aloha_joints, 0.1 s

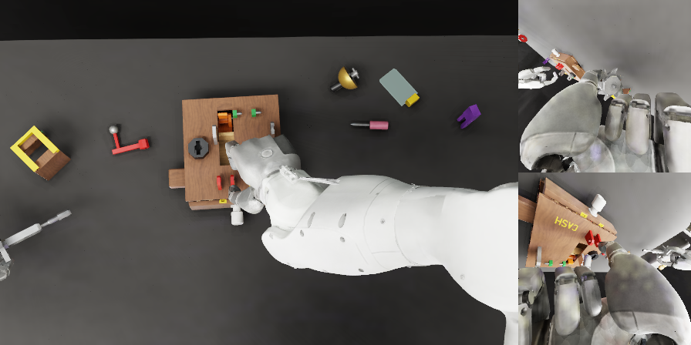R joints 111 -8 -56 90 -41 -31 -27, 469 9 112, 4 25 -97, -99 15 0, 26, tips -49 -75 195, -45 -107 194, -23 -75 100, -5 -78 94, 15 -85 83. L joints 112 -76 -66 90 -57 -25 9, 397 394 92, 19 -49 -85, 88 46 -7, 45, tips -46 71 198, -45 127 198, -17 77 102, 2 78 96, 21 80 84. Camera 260 -6 1026, 23 -3 -97, -11 -99 0
[1.953, -1.327, -1.144, 1.578, -1.003, -0.435, 0.152, 0.46, -0.046, 0.071, 0.198, -0.045, 0.127, 0.198, -0.017, 0.077, 0.102, 0.002, 0.078, 0.096, 0.021, 0.080, 0.084, 1.945, -0.132, -0.979, 1.577, -0.709, -0.549, -0.478, 0.27, -0.049, -0.075, 0.195, -0.045, -0.107, 0.194, -0.023, -0.075, 0.100, -0.005, -0.078, 0.094, 0.015, -0.085, 0.083]

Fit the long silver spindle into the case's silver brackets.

[1.990, -1.353, -1.151, 1.591, -1.021, -0.420, 0.142, 0.00, -0.046, 0.071, 0.198, -0.045, 0.127, 0.198, -0.017, 0.077, 0.102, 0.002, 0.078, 0.096, 0.021, 0.080, 0.084, 1.945, -0.132, -0.979, 1.577, -0.709, -0.549, -0.478, 0.29, -0.048, -0.075, 0.195, -0.044, -0.107, 0.194, -0.023, -0.075, 0.100, -0.005, -0.078, 0.094, 0.015, -0.085, 0.083]
